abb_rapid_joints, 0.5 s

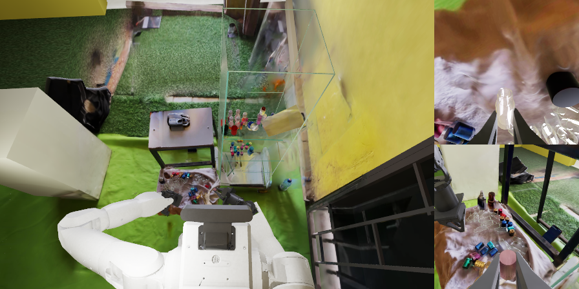R joints 23 -19 21 115 6 -9 34, 372 18 220, 50 81 -30, 86 -50 9, 14. L joints 37 62 -91 -103 -96 -30 29, 364 259 32, 20 -9 -98, 42 91 0, 15. Camera 56 -8 1524, 41 2 -91, 2 -100 -1
T_ROB_R: MoveAbsJ [22.7,-19.3,20.6,115.1,5.9,-8.7,33.6], vmax, fine, tool0;
T_ROB_R: g_MoveTo 14.2;
T_ROB_L: MoveAbsJ [36.5,61.5,-91.4,-103.0,-95.7,-30.4,29.5], vmax, fine, tool0;
T_ROB_L: g_MoveTo 14.5;

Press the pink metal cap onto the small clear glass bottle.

T_ROB_R: MoveAbsJ [25.5,-17.6,18.3,115.6,1.6,-6.1,32.7], vmax, fine, tool0;
T_ROB_R: g_MoveTo 0.0;
T_ROB_L: MoveAbsJ [34.3,61.0,-89.3,-102.0,-97.2,-30.9,28.0], vmax, fine, tool0;
T_ROB_L: g_MoveTo 0.0;
